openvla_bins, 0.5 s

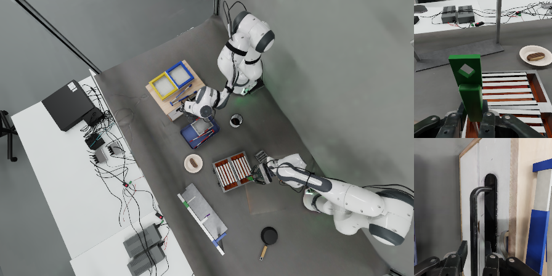R -116 -234 1368, -33 -27 91, -53 -74 -41, 25. L 281 261 1253, -71 42 56, -39 -90 18, 20. Camera 1479, 0 -17 -99

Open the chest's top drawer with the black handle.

128 127 130 128 128 128 77 128 128 128 128 128 128 0
